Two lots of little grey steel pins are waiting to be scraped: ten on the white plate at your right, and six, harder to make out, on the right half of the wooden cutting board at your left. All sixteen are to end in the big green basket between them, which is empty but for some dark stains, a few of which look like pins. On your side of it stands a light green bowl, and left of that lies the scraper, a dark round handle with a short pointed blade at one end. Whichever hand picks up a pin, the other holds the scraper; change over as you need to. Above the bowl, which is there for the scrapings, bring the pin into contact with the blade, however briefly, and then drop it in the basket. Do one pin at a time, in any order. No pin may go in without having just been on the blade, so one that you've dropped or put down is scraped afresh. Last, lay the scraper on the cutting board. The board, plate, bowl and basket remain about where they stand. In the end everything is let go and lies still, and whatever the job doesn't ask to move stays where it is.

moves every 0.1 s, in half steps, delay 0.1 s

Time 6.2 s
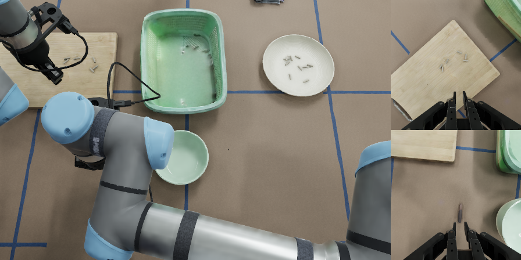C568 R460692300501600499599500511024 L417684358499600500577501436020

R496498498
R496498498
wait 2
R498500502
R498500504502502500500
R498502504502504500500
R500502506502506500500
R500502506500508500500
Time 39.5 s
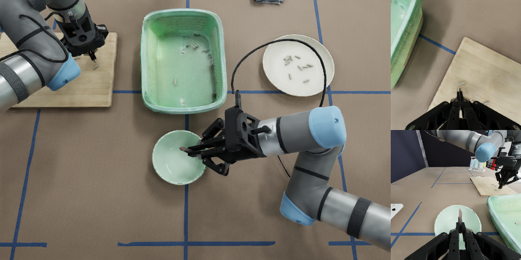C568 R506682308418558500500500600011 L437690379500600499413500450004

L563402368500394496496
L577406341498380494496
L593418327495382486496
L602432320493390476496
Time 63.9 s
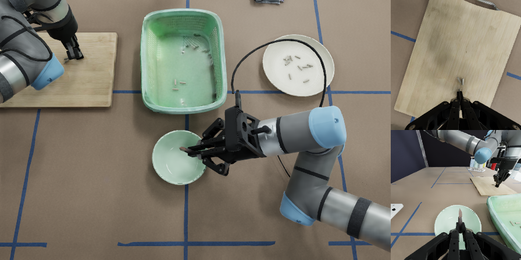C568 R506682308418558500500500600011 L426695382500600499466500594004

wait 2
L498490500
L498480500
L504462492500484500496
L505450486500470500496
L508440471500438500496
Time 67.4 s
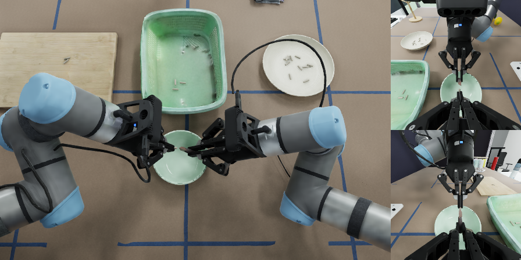C568 R506682308418558500500500600011 L495676309557582500500500400004

L506502500
hold
hold
L502500500
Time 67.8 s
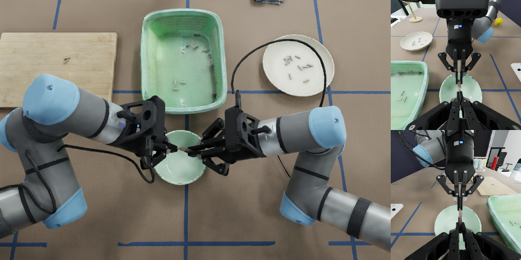C568 R506682308418558500500500600011 L496676309557582500500499400004

L502498500
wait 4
L502498500
L504496500
L504498500
L504498500
hold
hold
L498496502
L492494506
L486486529500502504496
L481480553500502506496
L481468599501502512496
L485462635501500516496
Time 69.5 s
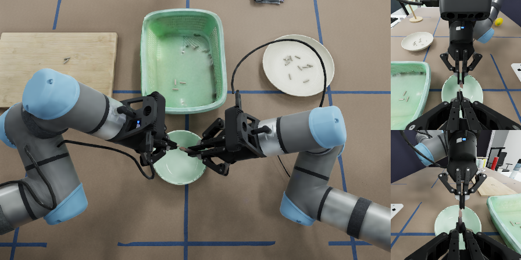C568 R505682307418558500500500600011 L496675311556583500500499400004

L493472667501500524496
L502484686500500530496
L507516690500500538496
L510546688500500544496
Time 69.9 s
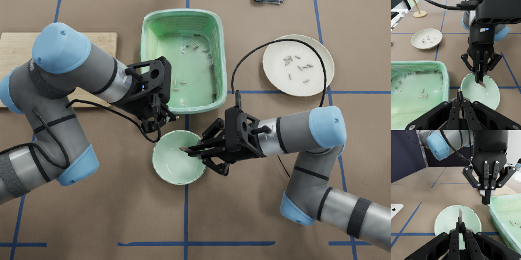C568 R506682307418558500500500600011 L495672332547588500500500400004

L509568668501500546496
L508584650501500546496
L507576618500500538496
L503564592500500532496
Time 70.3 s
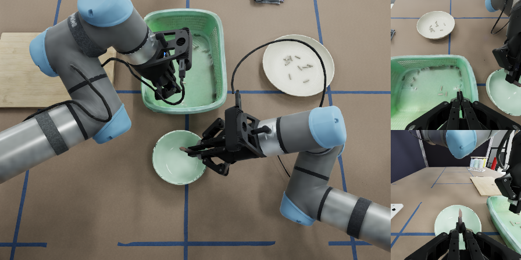C568 R506682308418558500500500600011 L497681351530595500500500400004

L501542562499500522496
L498526538501500514496
L497512524500500508496
L497506514
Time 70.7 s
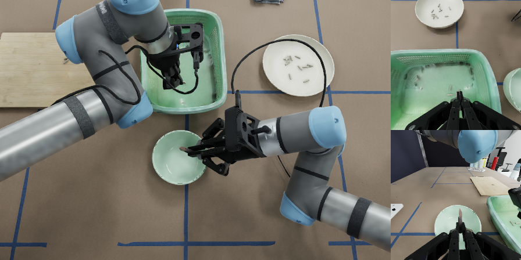C568 R506682308418558500500500600011 L497686358521598499500500400004

L496502508
L496500506
L496498506
L496498506
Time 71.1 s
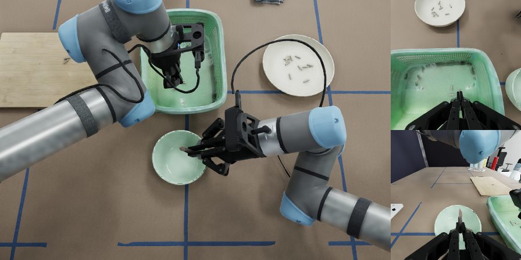C568 R506682308418558500500500600011 L497686358521598500500500400004

L496498506
L496498504
L498500504
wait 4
L502500498500500498522
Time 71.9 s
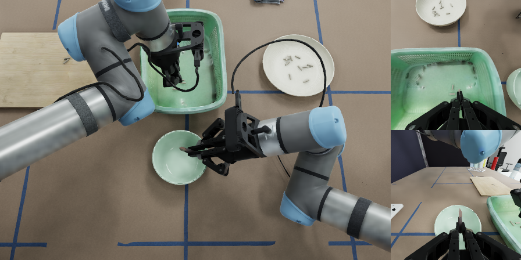C568 R506682308418558500500500600011 L497686359520598500500500400004

L500498498500500498522
L492486500500502500522
L484476503500504502522
L463448510502512504514
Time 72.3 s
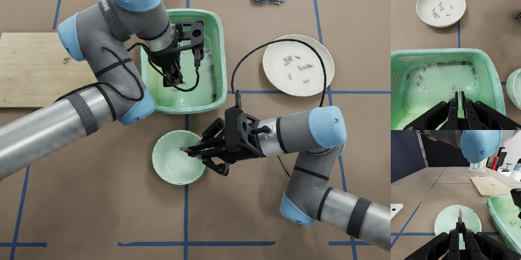C568 R506682308418558500500500600011 L497685359521598500499500400018

L443426515504520506500
L411412525507534510500
L384404532507544512500
L350424542509558516500
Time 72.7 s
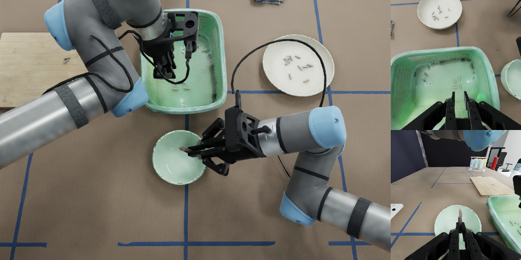C568 R506682308418558500500500600011 L490676362518598500489502401026

L324444550509566518500
L303468557509576522500
L289486562507580522500
L283504564507584522500
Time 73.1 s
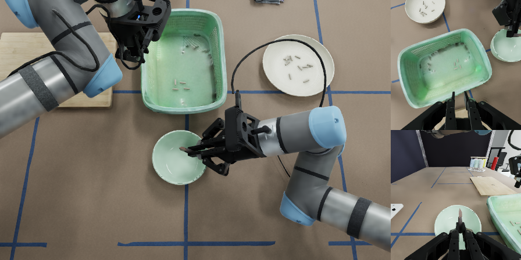C568 R506682308418558500500500600011 L470669368511599500461504408026

L281518564505586522500
L283538562503584518500
L287556562503582514500
L299578557501576510500
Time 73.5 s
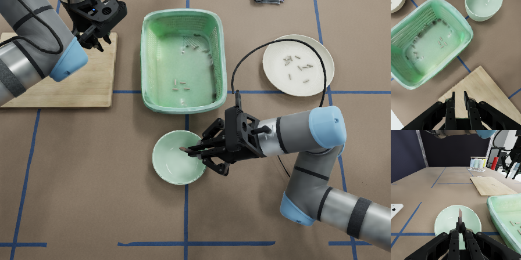C568 R506682308418558500500500600011 L444672376503600500431502427026

L313594554500572506500
L344598543500560504500
L370598535500550502500
L409582523500534502500
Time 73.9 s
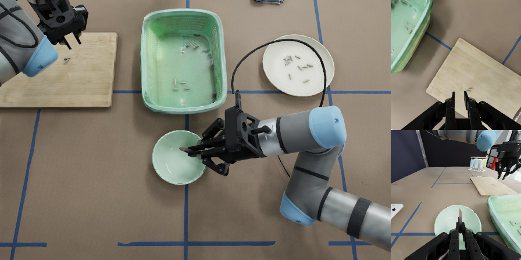C568 R506682308418558500500500600011 L426681382500600500415500447026

L439568513498522500500
L464546506498512500500
L480528501
L492514500
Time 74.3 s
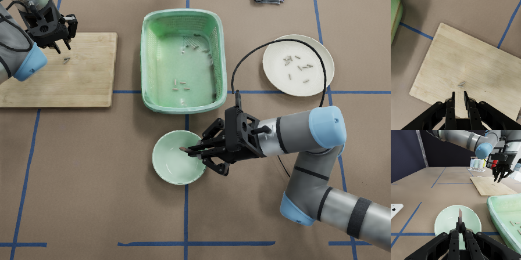C568 R506682308418558500500500600011 L416690385500600500409500458026

L498506498
L498504498
hold
hold
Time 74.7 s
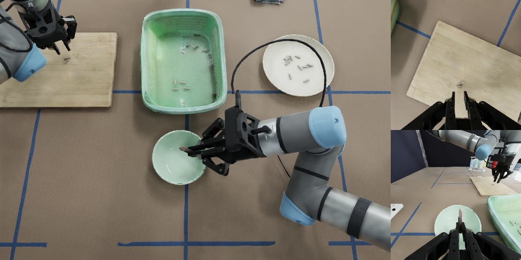C568 R506682308418558500500500600011 L416690385500600500409500458026

L500504496
L502506496500504500500
L502512492500508500500
L503518490500512500500
L503524488500514500500
L501530486500514500500
L499528488500512500500
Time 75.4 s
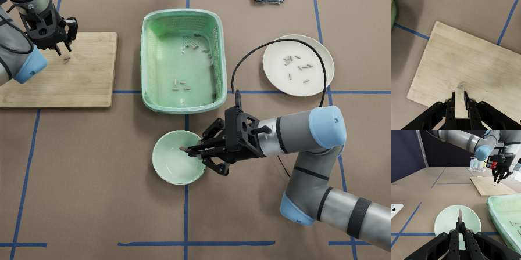C568 R506682308418558500500500600011 L417691385500600500408500462026

L499524490500508500500
L498518492
L498514492
L498512492498502502474
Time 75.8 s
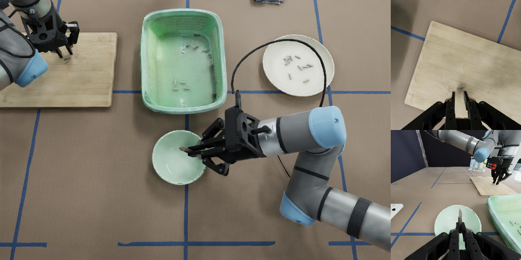C568 R506682308418558500500500600011 L417694384501600500406501466026

L498510492498500502474
L498508494498500502474
L500506494
L502504496500500500484
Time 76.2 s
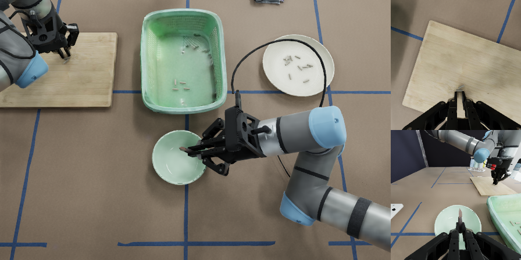C568 R506682308418558500500500600011 L416694384500600500406500466001

L502504496
L504504496
L504504496
L502504496
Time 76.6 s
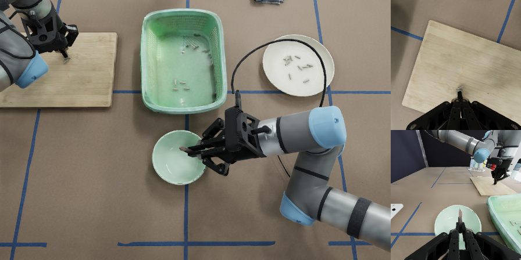C568 R506682308418558500500500600011 L416694384500600500406500466000

L502504496
L500504496
L500504496
L500502496
L500502496498500500514
L500502496498500500510
L498502496498500500510
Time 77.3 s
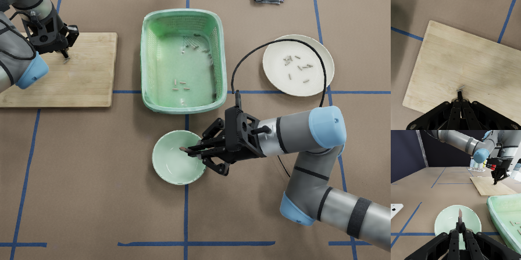C568 R506682308418558500500500600011 L417695383500600500406500466000

L500502496498500500510
L498502496
L498502498
L498502498
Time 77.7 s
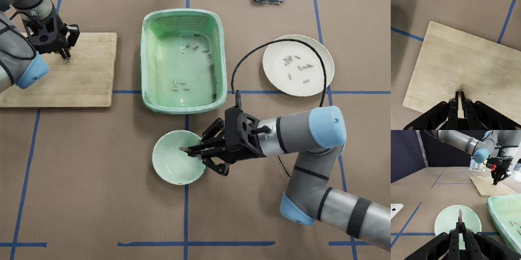C568 R506682308418558500500500600011 L417694383500600500406500466010

L498502498
L498502498
L498502498
L498502498
L498502498
L498502498
hold
L498502498
hold
hold
hold
L498502498
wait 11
L498502498500500500490
L498502498500500500490
L498502498500500500490
hold
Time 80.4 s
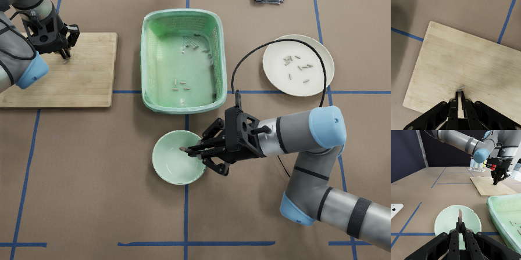C568 R506682308418558500500500600011 L417694383500600500406500466004

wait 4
L498498500
L498494500
L498490502
L496484504498500502525
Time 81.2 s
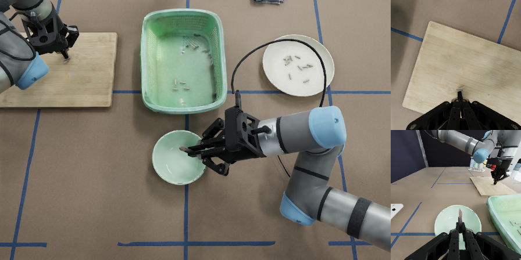C568 R506682308418558500500500600011 L417695383500600500406500466000

L494478508498500502525
L495474510500500502525
L493472514500498500525
L497476514500500500515
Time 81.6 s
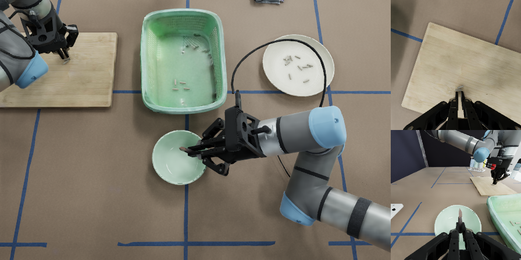C568 R506682308418558500500500600011 L416693383499600499406499466024

L499482512
L501486510
L500488508
L500490508
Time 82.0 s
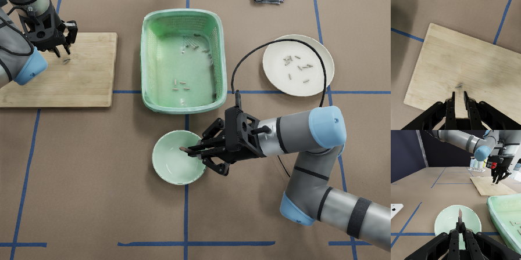C568 R506682308418558500500500600011 L416692383499600499406499466025

L500490508
L500490508
L500490508
L500492508
L500492508
L500494506
L500496504
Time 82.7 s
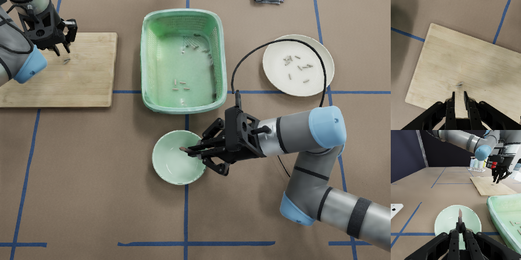C568 R506682308418558500500500600011 L416691384500600499406499466025

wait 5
L500502498
L502504496
L502504494
L502506494
L504508492
L502508492
L501510490
L501510490502500500500
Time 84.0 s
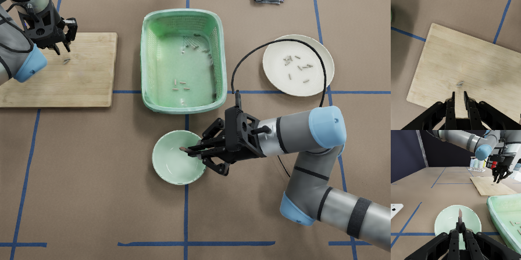C568 R506682308418558500500500600011 L416691384500600499406499466025

L501510490
L503512490
L503512490
L503512490
